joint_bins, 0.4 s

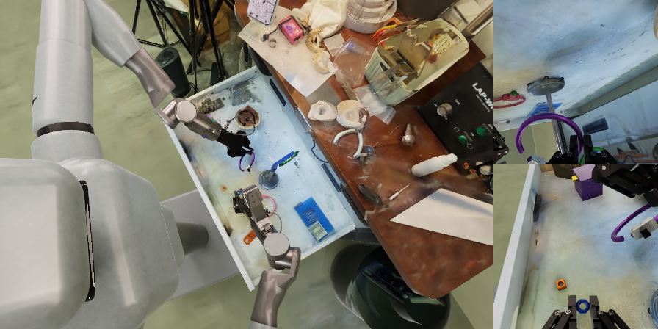R joints 31 36 -71 -93 23 15 44, 260 67 60, -18 79 -58, 98 12 -14, 14. L joints -80 80 131 -127 130 -6 -18, 340 179 117, 62 -45 -64, 72 66 24, 6. Camera 244 -56 924, 8 23 -97, 94 -34 0

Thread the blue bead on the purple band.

104 130 154 111 162 164 100 0 128 128 128 128 128 128 128 0
